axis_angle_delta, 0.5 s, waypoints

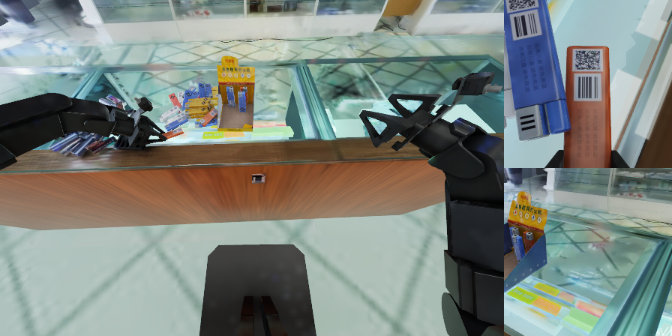R 511 -261 197, 85 52 -8, 53 -85 0, 99. L 593 333 13, 30 -57 -77, -89 -45 -1, 24. Base. Camera 221 28 438, 50 -1 -87, -1 -100 0

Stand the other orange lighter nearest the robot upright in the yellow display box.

right position: 0.0 0.0 0.0
left position: -1.6 -1.0 0.1; rotation: -0.67 0.29 -0.68 0.3; gripper: 1.4
base: 0.0 0.0 0.0
